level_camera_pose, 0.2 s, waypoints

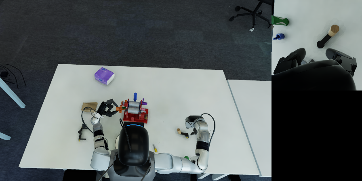R 360 972 370, -10 93 -35, -21 33 92, 43, tips -16 57 131, -17 109 128, -50 43 60. L -89 915 484, 99 -1 -11, 8 -61 79, 21, tips 6 68 123, 8 96 130, 45 40 55. Camera 1053, 2 83 56, 100 -3 0
R590743343490593465479533592043t500500500i500500500m500500500 L478729371599499489508439579021t500500500i500500500m500500500

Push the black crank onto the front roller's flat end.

R590743343491593465479533592049t500501500i500499500 L480729371599500489509439579000
